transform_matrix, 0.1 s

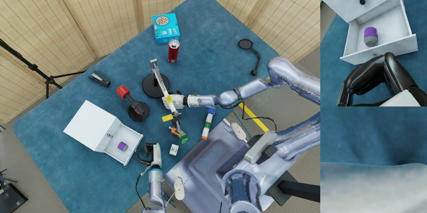R 465 -5 27, 36 -36 -86, 37 90 -22, 73, tips -29 82 128, -42 139 141, -31 76 72, -48 78 65, -63 79 55. L 339 310 37, 57 57 -59, 29 -82 -50, 22, tips 9 95 112, 30 114 138, 29 79 84, 44 75 72, 59 76 62. Camera 242 261 920, 22 -19 -96, -65 -76 0
right matrix: -0.856 0.367 0.365 0.465 0.234 0.904 -0.359 -0.005 -0.461 -0.222 -0.859 0.027; gripper: 0.073; thumb: -0.029 0.082 0.128; index: -0.042 0.139 0.141; middle: -0.031 0.076 0.072; ring: -0.048 0.078 0.065; little: -0.063 0.079 0.055
left matrix: 0.766 0.290 0.574 0.339 -0.115 -0.817 0.565 0.310 0.633 -0.499 -0.592 0.037; gripper: 0.022; thumb: 0.009 0.095 0.112; index: 0.030 0.114 0.138; middle: 0.029 0.079 0.084; ring: 0.044 0.075 0.072; little: 0.059 0.076 0.062

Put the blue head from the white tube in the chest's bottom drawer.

right matrix: -0.868 0.363 0.340 0.461 0.246 0.907 -0.340 -0.002 -0.432 -0.211 -0.877 0.022; gripper: 0.080; index: -0.042 0.138 0.141
left matrix: 0.766 0.290 0.574 0.338 -0.115 -0.817 0.565 0.310 0.632 -0.499 -0.593 0.037; gripper: 0.028; thumb: 0.009 0.095 0.111; index: 0.030 0.113 0.138; middle: 0.028 0.079 0.084
